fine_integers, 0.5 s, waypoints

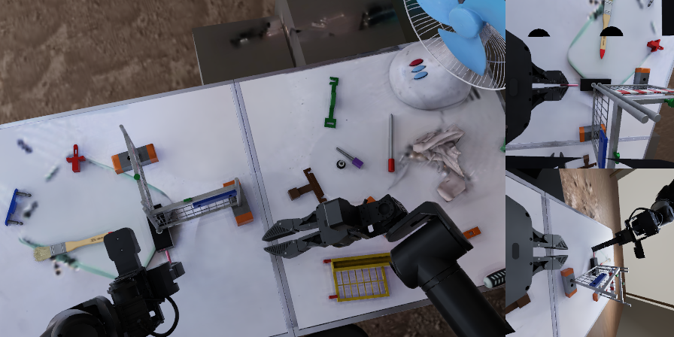R 341 -86 54, 14 83 -54, 98 -18 -3, 16. L 360 123 27, 27 -18 -95, -1 -98 18, 6. Camera 150 21 1112, 32 -11 -94, -33 -94 0
34124,-8617,5368,-17852,-14641,-9498,1585,36048,12337,2741,29313,197,3991,569

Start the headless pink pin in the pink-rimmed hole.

33800,-8131,4976,-17738,-14900,-9433,1637,36122,13049,2419,29441,342,3895,0
